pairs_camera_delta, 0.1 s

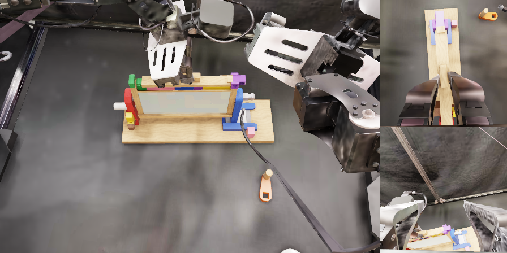R 131 -130 444, -4 -65 76, 95 21 23, 64. L -5 -94 608, 32 43 84, -6 90 -44, 11. Camera 699, -1 -43 -90

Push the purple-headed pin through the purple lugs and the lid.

R: position x=+0 y=+0 z=+0 grip=+1 | L: position x=-2 y=-1 z=-2 rotation rx=+0.0 ry=-0.1 rz=+0.0 grip=-11
